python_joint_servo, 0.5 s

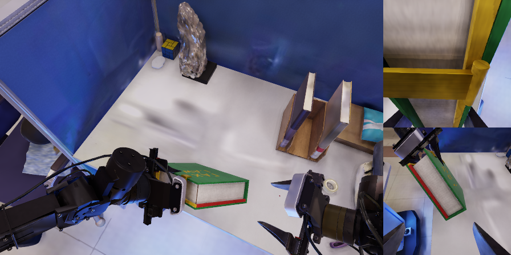R joints -10 90 85 -75 -58 -81, 324 -202 240, 20 83 -51, 97 -23 0, 86. L joints -36 90 68 -18 6 54, 345 12 161, 49 -57 -66, -84 -11 -52, 56. Camera 166 -77 747, 50 13 -86, 24 -97 0
right.servo_j([-0.171, 1.577, 1.483, -1.303, -1.020, -1.413])
right.gripper.move(0.086)
left.servo_j([-0.620, 1.568, 1.179, -0.316, 0.100, 0.944])
left.gripper.move(0.056)

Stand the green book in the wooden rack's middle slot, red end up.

left.servo_j([-0.420, 1.722, 1.376, -0.456, 0.667, 0.999])
left.gripper.move(0.016)
